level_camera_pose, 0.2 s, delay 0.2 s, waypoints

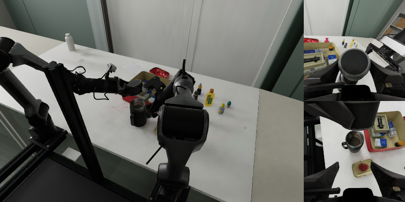R 16 547 564, -39 87 31, 63 0 78, 92. L -76 498 641, 94 26 24, 32 -37 -87, 77. Camera 703, 0 67 74, 100 0 0
R504637391461587531563500578092 L481625410594526524532463413077

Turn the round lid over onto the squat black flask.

L481631407592534520523497403036
